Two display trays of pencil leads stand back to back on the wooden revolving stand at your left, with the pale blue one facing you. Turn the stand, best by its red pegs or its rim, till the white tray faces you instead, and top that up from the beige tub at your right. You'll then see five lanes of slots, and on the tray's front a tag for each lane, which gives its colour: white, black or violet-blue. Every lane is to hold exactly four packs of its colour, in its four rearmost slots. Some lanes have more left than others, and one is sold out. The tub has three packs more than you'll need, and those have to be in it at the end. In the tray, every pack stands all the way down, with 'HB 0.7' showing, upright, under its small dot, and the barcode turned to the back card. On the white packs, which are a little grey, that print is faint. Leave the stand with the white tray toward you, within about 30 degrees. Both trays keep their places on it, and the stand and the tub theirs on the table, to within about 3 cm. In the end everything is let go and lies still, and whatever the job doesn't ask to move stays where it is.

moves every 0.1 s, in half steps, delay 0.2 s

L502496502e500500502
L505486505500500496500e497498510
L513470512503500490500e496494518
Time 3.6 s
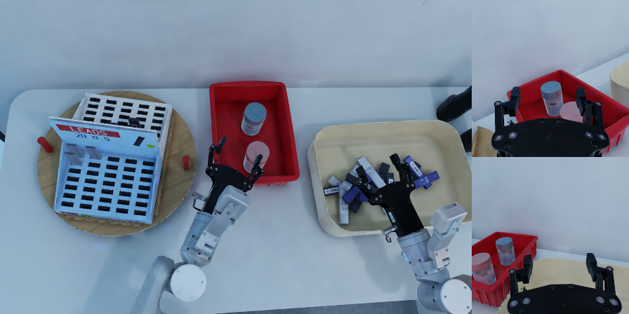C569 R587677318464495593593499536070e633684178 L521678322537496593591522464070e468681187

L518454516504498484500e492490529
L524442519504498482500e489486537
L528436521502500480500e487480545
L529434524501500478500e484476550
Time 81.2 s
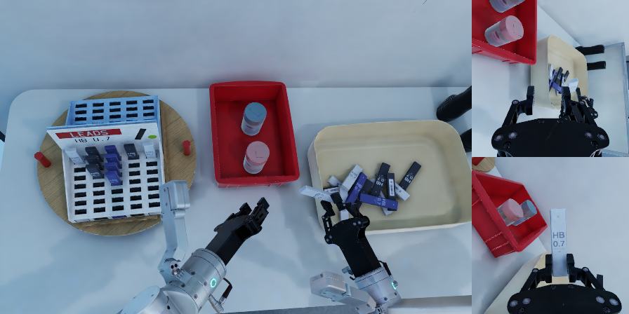C569 R560678298458500591544413520019e649626238 L527668291556540573556417503035e430632193

R497512494514492498490 L517506496501500490500e504524497
R495510495512492499490 L512508497501500490500e507526495
R487500494518488500490e506532487 L517504496501500488500
R489504493514490498490e510536481 L512508497499500492500
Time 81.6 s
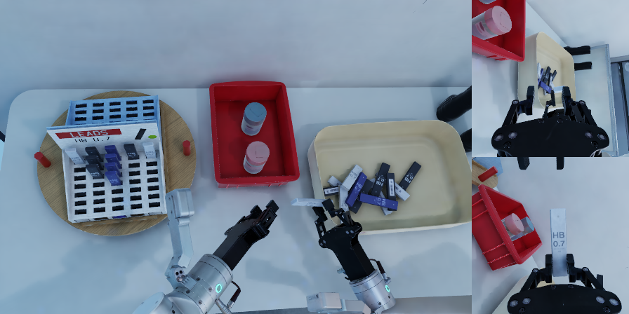C569 R557678296449487585541410511019e650632237 L531669290559534573548412501035e430635193

R498508496512494499490 L512502497501502492500
R493502495516492500490 L514502500501500488500
R491502495512492499490e504528486 L510504499501500492500
R489502495510492499490e511532479 L512506497501500494500
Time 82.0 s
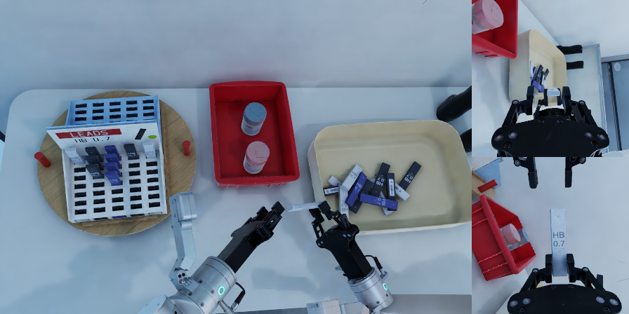C569 R555678295444479580540408504019e651637235 L533669290561529573542409501035e431638193

R496504498512494499490 L512502497501500492500e507526495
R498506498508496501490 L508504497501502494500e507522493
L504506498
L500504500
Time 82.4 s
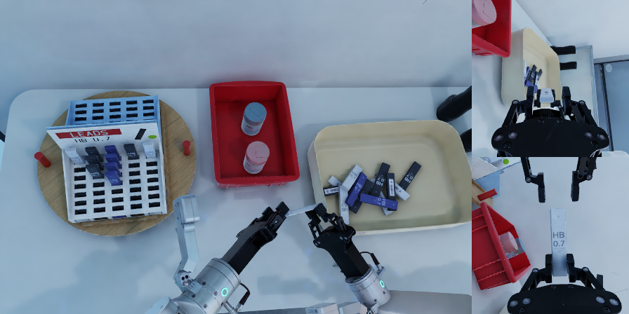C569 R554678294441474576539408499019e651640233 L535669290563526573539408500035e432640192

hold
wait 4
L510506499500498500493
L516508498500498500493
L521510496498500500495
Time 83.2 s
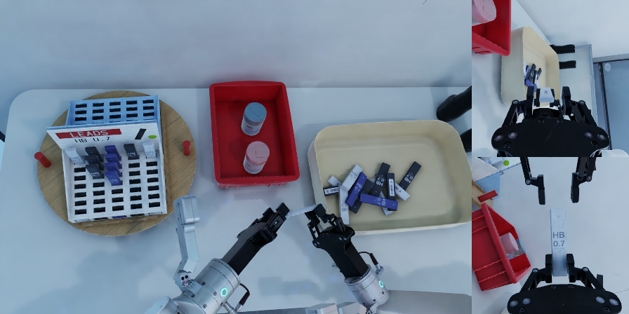C569 R554678294440474576540408499019e650640233 L535669290562526574539408499034e432641193

L512506497
L512506497
L512506499e510520499
L514508498e510524499
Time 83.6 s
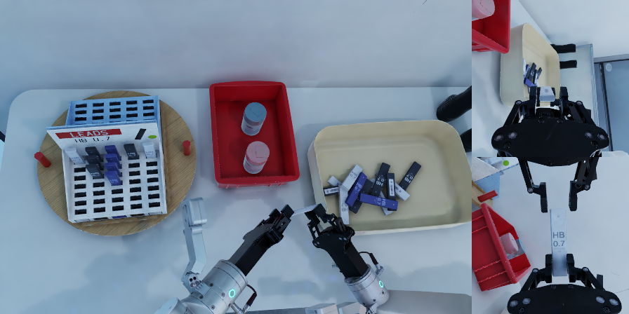C569 R554678294441474576540408499019e650640233 L538670290562526574539408500029e434644194

L514508498
L510508497
L504504498
hold
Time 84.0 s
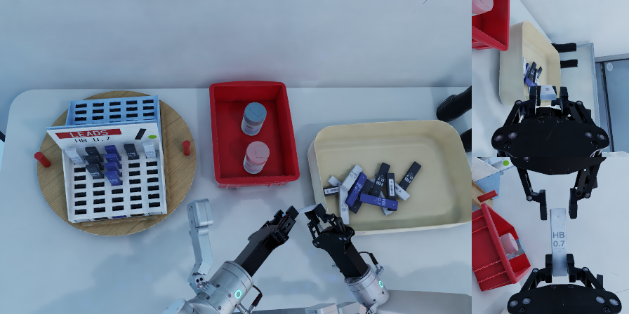C569 R554678294441474576540408499019e650640233 L541671289563526574539408500029e435646194

L500502500500498500480
L500502500500498500480
L502502498500500500487
L502500498500500500491
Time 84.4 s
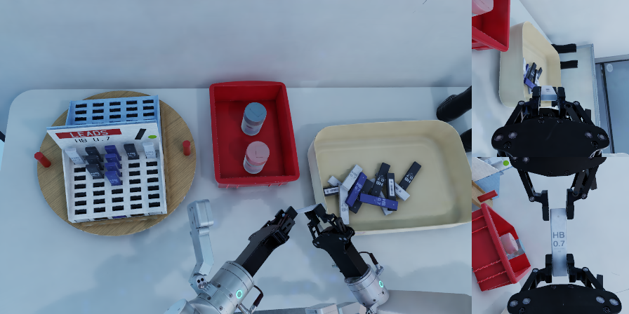C569 R554678294440474576540408499019e650640233 L540672290562526574539408500019e435647194

L502500498500500500491
L502500498500500500491
hold
hold
hold
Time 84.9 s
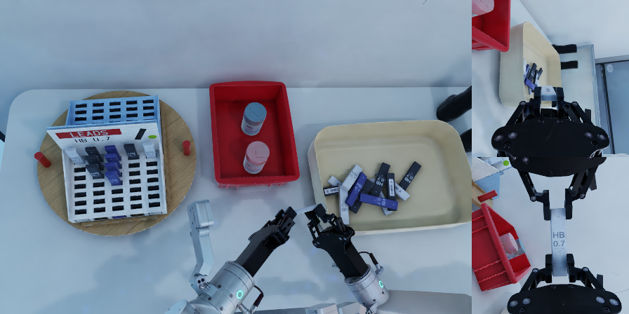C569 R554678294441474576540408499019e650640233 L540672290562526574539408500019e435647194

hold
R500500500500500500514
R500500500500500500514
R500500500500500500511
L498500504
L498500504
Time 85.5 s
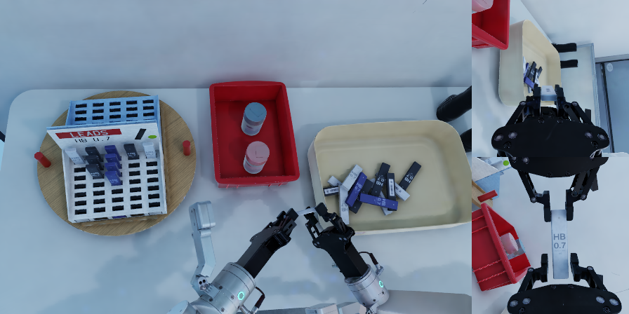C569 R554678294441474576540408499031e651640233 L541672289562526574539408500019e435647194

L498500504
L498500502
R519508478 L476490495
R538516456 L453484488
R540522456e542520455 L453484490500500504490
R543518477490508503500e543524447 L444494497496500514490
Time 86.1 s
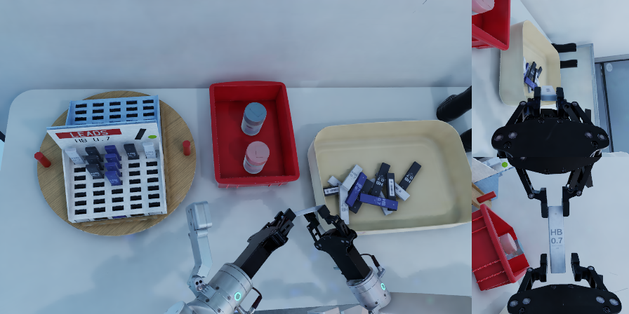C569 R557679290440472575540409499031e653641231 L537670288562526574538408500019e434644192

R557516495481518510500 L433494504496500520490
R551514498482516512500 L430490510500498520490
R541506507482516512500 L432492510499498522490
R542504519478518513500e527514457 L428496509495500526490
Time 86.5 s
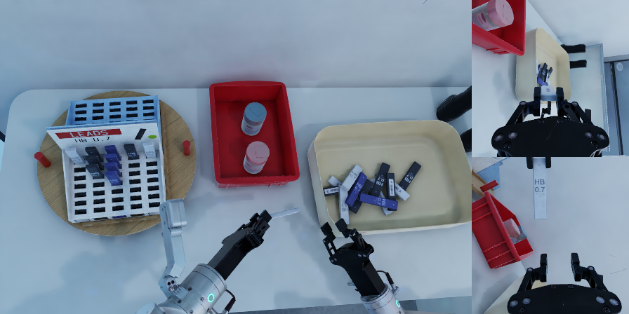C569 R565681287447476582545411503031e659644223 L525670288559535573548413503019e429635186

R534500518482514512500e525518457 L436492510497500522490
R540504519482516512500 L432490514500498520490
R542506523478518513500 L428496511497498524490
R532500518482514512500 L438494513498498520490
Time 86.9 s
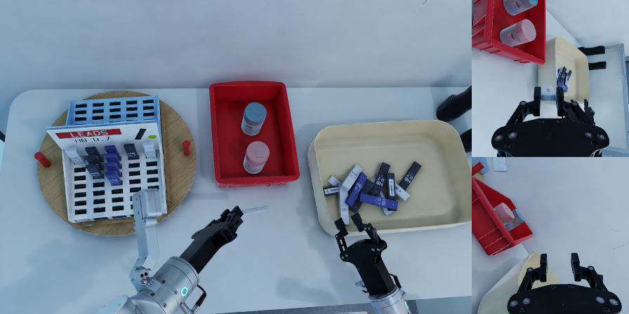C569 R573682291459484590554416509031e663645217 L513670289553546571561421505019e427628182

R532498520482516514500e513508473 L440492513498498520490
R539502525478518515500e514508469 L430496512495500524490
R534504516482514512500 L444492511498498516490
R534502518483516510500 L442492513498498516490
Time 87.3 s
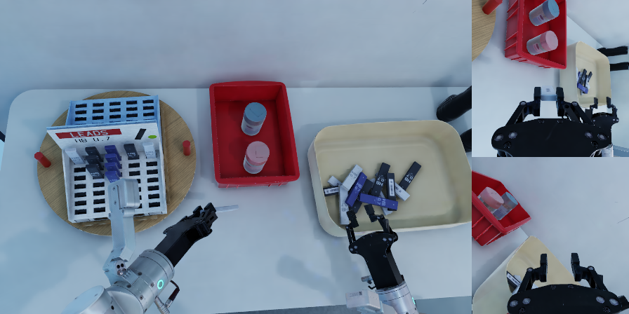C569 R580682297472494596564425514031e666645214 L499670291544557569574433508019e426624180

R541502525476520513500 L433496508495500524490
R528496518485514510500 L446492512498498518490
R532496520484514512500e508502485 L448490512500498516490
R543500527478520517500e508502483 L436496510497500522490
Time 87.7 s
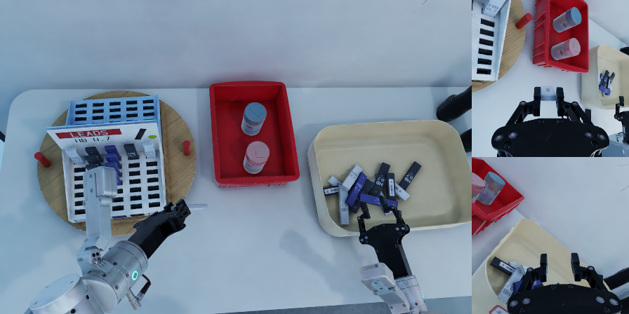C569 R586682300482504598571431516031e667645212 L489670292537564568581443510019e426622179

R532498518485514510500 L450494510498498514490
R528498518485512510500 L455492509498498514490
R541504525476518515500 L443496507496500520490
R550492534476522517500 L430492514497500522490
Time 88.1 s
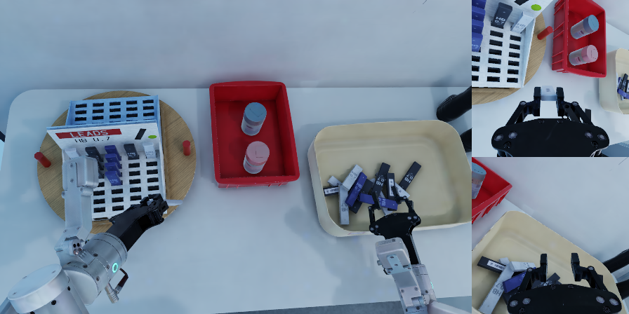C569 R594683305493519598580443517031e668645210 L478670293528570565589455511019e426621178

R548490534478524517500 L432492514497500522490
R548490534476524519500e500502500 L436494510497500522490
R548490536476522519500e498502502 L440494511498500520490
R549496532476522519500 L442494511496498520490
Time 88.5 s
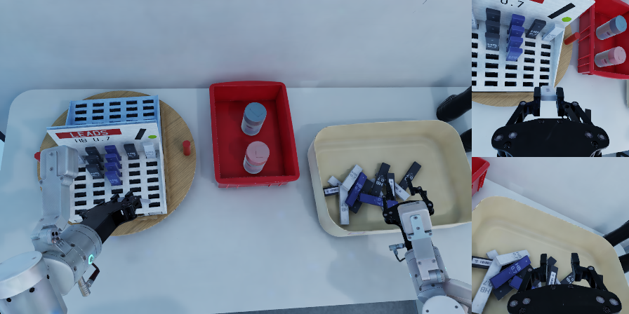C569 R603683310505536593588455513031e668644211 L466670295518575563594468511019e426621179

R547500532476524517500 L444494511498498518490
R543498531476524517500 L448492512498500518490
R539500531476522519500 L449496508496500518490
R537504527476524519500 L456496517496500514490
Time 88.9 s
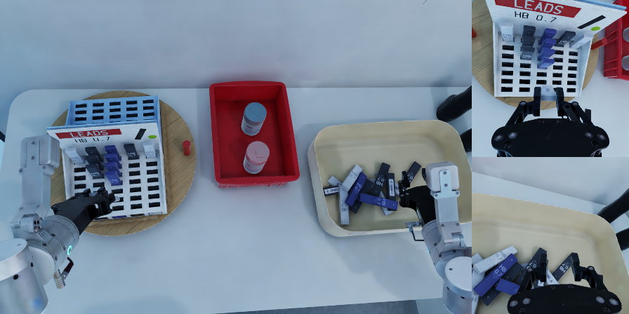C569 R612685316513554583595469505031e667644213 L454670296506579561598483513019e426622181

R535508524476524517500 L459498521496500514490
R528516521476522517500 L466502528497500512490
R526518519476524519500 L474504531495500507490
R520522515476524519500 L482508534493500505490
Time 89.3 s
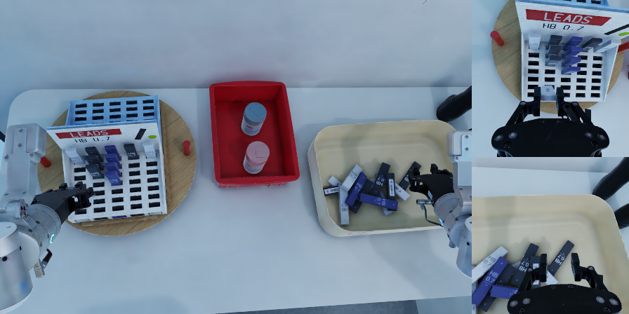C569 R619688319517571568598482494031e663644218 L445670300498581558599493513019e427624186

R518524514478522517500 L488508535496500503490
R515526512478520515500 L496508534496500502490
R513524508478518515500e484478530 L496508532496502502490
R511522507480516514500e490472529 L498508532496502502490
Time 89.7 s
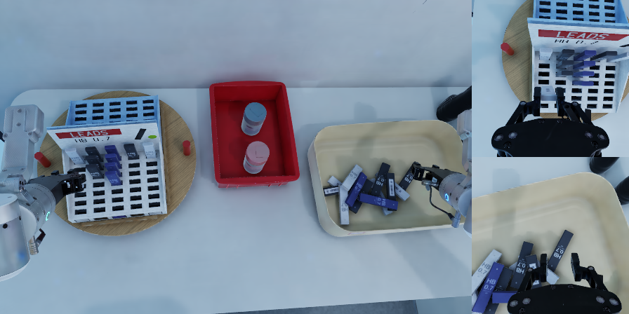C569 R622694321517584551598492480031e659644223 L442672306495584555599497513019e429627193

R517516510485516510500 L499506528496500502490
R509508507491510507500 L502502518e506486521
R505510505491508507500 L500502516e502480516
R506512503489510507500e494476517 L494498515498500502490
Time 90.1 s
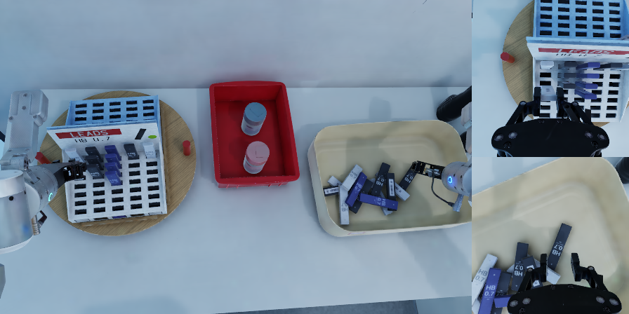C569 R624698322514591540596498471031e656641228 L442675310495585552599499512019e431628199

R505510505491508505500e498472516 L494498513
R509504507494506503500 L500500514
R509506505491508505500 L498504514498500500490
R506508503493506505500 L499502512e504482515
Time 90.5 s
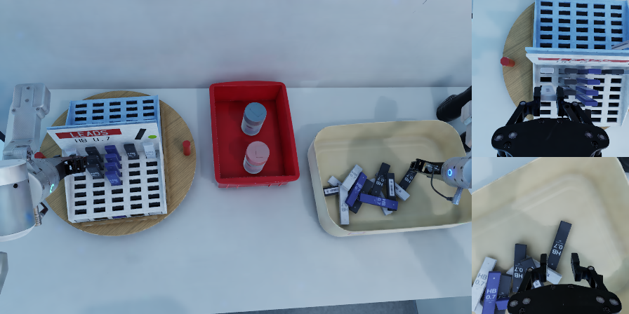C569 R625701322512594532594500465031e655639231 L440675313494586551599500513019e432625203

R504508502493506505500 L499502512e503478512
R504508502491508507500 L494496513500500502490
R502504502496504503500e497486510 L495496509
Re502486504 L503498504
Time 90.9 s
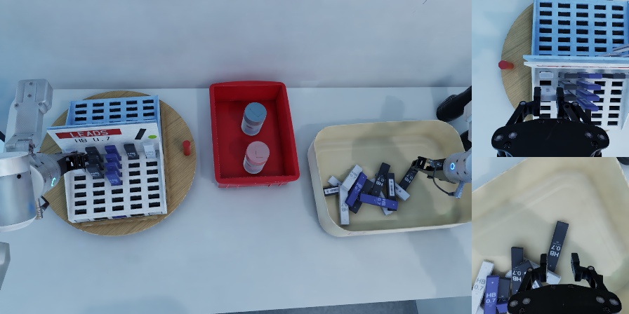C569 R626703322510596526592501461031e653638232 L440676315494586550599500513019e432624204

R504496502
R502496502
R502498500
hold
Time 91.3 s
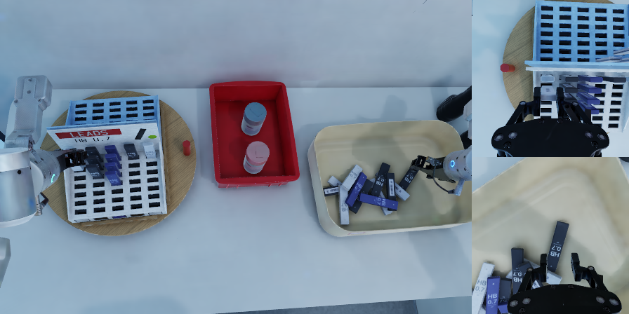C569 R626703323510596526592501461031e653637233 L440676316494586550599500512019e433624205

hold
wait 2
R500506502
R500512502
R502514502498502500500
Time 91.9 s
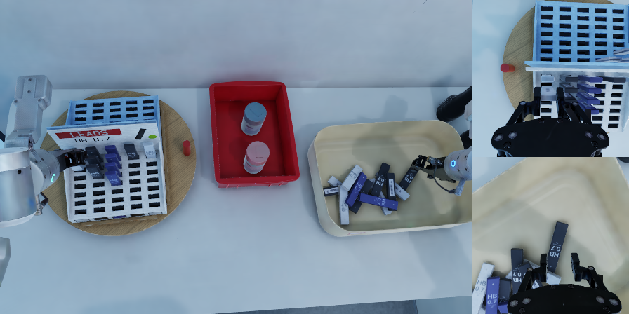C569 R626703323509596527592502461031e653637233 L440675316494586550599500512019e433624205

R500518502
R500518502 Le498482500
R500518500 Le498478500
R502518500498500502500 L494500501
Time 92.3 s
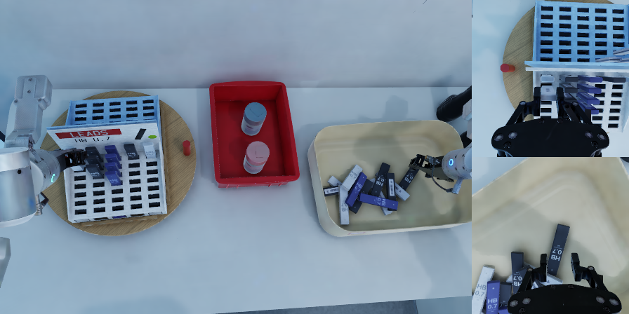C569 R626705324509596526592502460031e652637234 L441676316494587549599500512019e433623205

R500520500 L498506504500498500490
R502518500 L498514502
R500518500 L502514502
R500518500496500500500 L502516500
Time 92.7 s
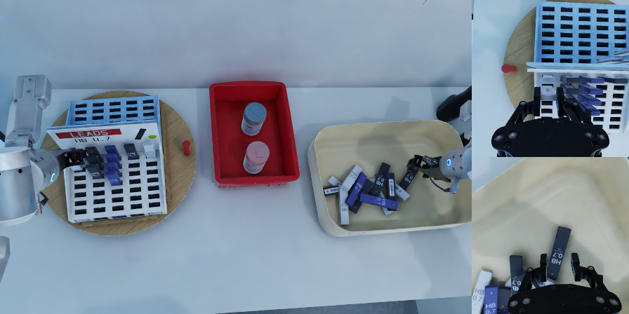C569 R626708324508596526592503460031e651638234 L440676316493586550599500513019e433621206

R500518500 L502516498e500482502
R500518500 L500518498e500480502
R500516500 L496510500
R500518498 L498510500
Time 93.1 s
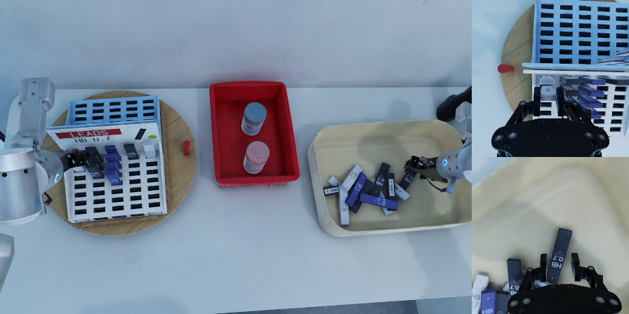C569 R626710325508597525592502460031e650639235 L440679316493587549599500513019e433621206

R500518498 L498514500
R500520496 L498518498
R500518496 L498520498
R500518498 L500520498
